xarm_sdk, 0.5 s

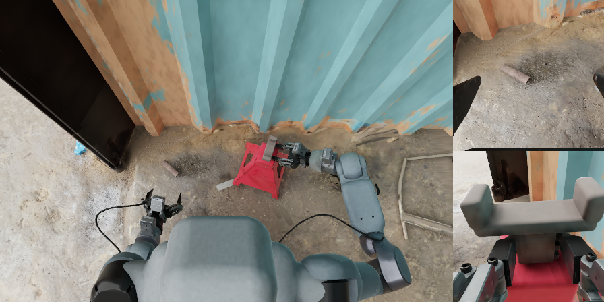R 445 -158 271, 29 89 -34, 95 -31 0, 39. L 296 216 238, 80 -12 -58, -15 -99 -1, 101. Camera 46 -10 1537, 30 1 -95, 1 -100 0
right.set_servo_cartesian([444.5, -157.9, 270.8, -179.4, -69.9, 71.4])
right.set_gripper_position(327)
left.set_servo_cartesian([296.4, 215.8, 238.3, -179.2, -54.4, -9.2])
left.set_gripper_position(850)

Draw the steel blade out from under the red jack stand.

right.set_servo_cartesian([446.7, -156.1, 284.2, -178.7, -70.9, 71.3])
right.set_gripper_position(0)
left.set_servo_cartesian([308.5, 184.2, 203.3, -176.5, -50.5, -22.2])
left.set_gripper_position(778)
